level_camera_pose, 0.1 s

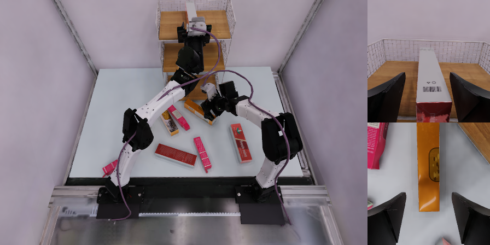R 118 860 568, -53 72 44, 64 0 77, 71. L 26 475 712, -5 -43 90, 100 -3 4, 68. Camera 947, -1 86 50, 100 2 0
R530715392447572544564500577071 L507619428495457590600497504068

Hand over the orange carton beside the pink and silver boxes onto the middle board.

L509624430499461592600502502068
